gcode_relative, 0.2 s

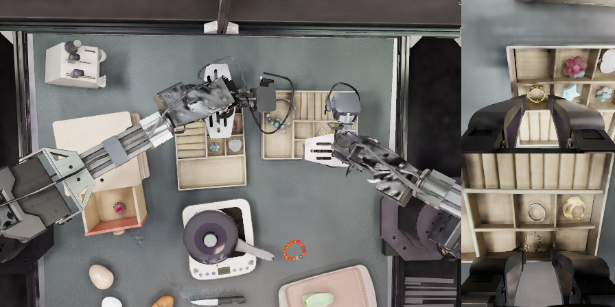R 151 -240 32, -2 -4 -100, 0 -100 4, 28. L 259 13 27, -2 3 -100, -100 -5 2, 25. Camera 211 39 868, -7 -7 -99, -1 -100 7

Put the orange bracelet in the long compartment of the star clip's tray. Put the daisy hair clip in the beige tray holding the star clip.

T1 G91 G1 X-24.2 Y5.8 Z9.5 A-0.1 B-0.2 C2.5 S27.5
T2 G91 G1 X-10.8 Y9.3 Z14.2 A-1.2 B0.3 C-4.8 S37.3
